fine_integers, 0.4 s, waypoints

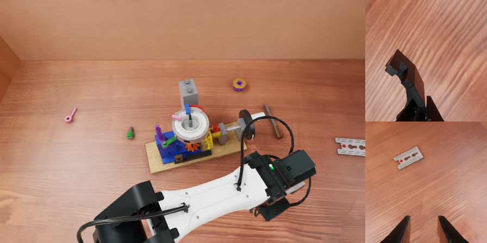R 152 -423 277, 61 -30 -74, -52 -85 -9, 24. L 197 -157 83, 2 -24 -97, -85 -52 11, 6. Camera 54 8 754, 49 8 -87, 5 -100 -6
15151,-42319,27685,27012,-8213,10878,2417,19676,-15706,8322,25669,-14212,1958,578

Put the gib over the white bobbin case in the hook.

17365,-36895,28631,27574,-9016,13999,2420,21626,-13516,12606,24925,-11365,3239,0
